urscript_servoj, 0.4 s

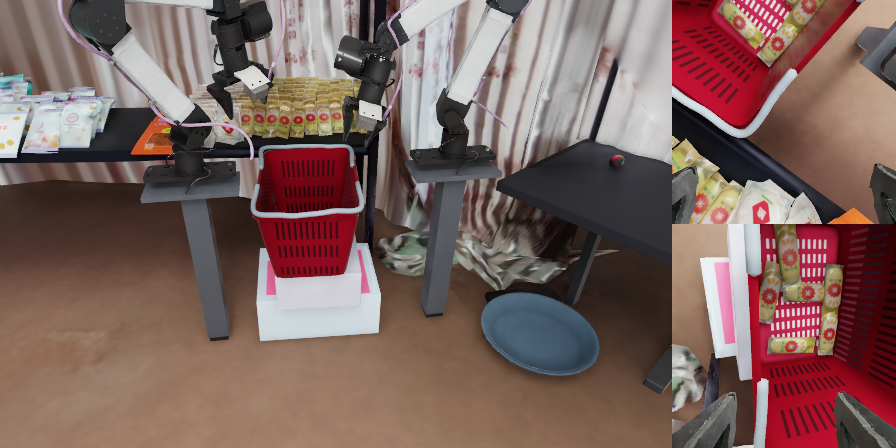R joints 73 71 37 -40 -11 -102, 36 -78 82, -11 30 -95, 7 95 30, 49. L joints -54 57 48 -72 0 92, 99 175 154, 9 -12 -99, -56 82 -15, 90. Camera -1004 128 518, 83 -13 -54, -15 -99 0
servoj([1.2746, 1.2349, 0.6397, -0.7064, -0.1882, -1.7786]) # right
rq_move(115) # right
servoj([-0.9421, 1.0016, 0.8445, -1.2564, -0.0028, 1.6008]) # left
rq_move(0) # left

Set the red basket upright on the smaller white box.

servoj([1.2695, 1.2450, 0.6450, -0.8093, -0.1765, -1.7771]) # right
rq_move(112) # right
